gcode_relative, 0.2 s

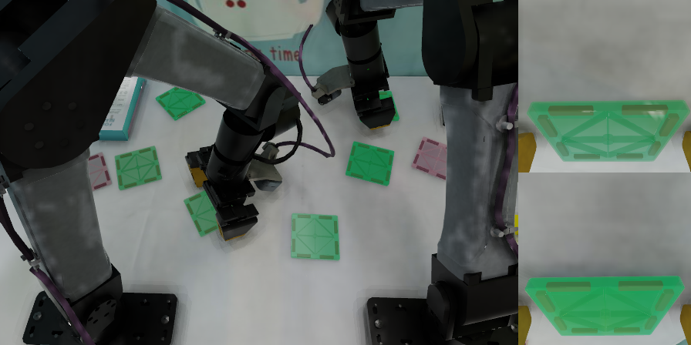R 410 -196 14, 2 -35 -94, 100 4 0, 93. L 181 95 13, -17 31 -94, -87 -49 0, 93. Camera -91 3 548, 53 3 -85, 3 -100 -2

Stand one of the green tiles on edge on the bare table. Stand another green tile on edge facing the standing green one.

T2 G91 G1 X0.3 Y0.2 Z0.0
